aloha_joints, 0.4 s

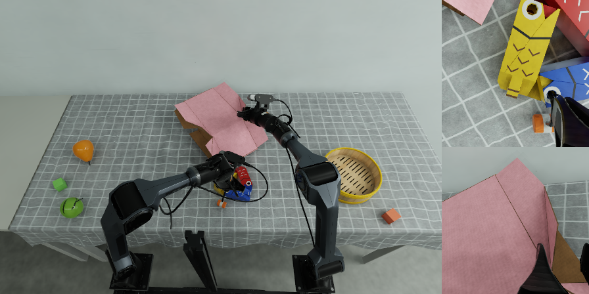R joints 16 123 -94 44 8 -26, 575 -95 147, 80 34 -50, 19 -93 -32, 31. L joints -54 106 -82 9 59 -33, 261 -11 84, 17 -7 -98, -43 -90 -2, 0. Camera -154 -21 939, 57 3 -82, 2 -100 -2
[-0.946, 1.853, -1.428, 0.151, 1.031, -0.577, 0.00, 0.279, 2.141, -1.634, 0.765, 0.147, -0.454, 0.31]

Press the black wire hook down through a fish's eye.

[-0.941, 1.890, -1.418, 0.153, 0.996, -0.578, 0.00, 0.279, 2.141, -1.634, 0.765, 0.147, -0.454, 0.31]
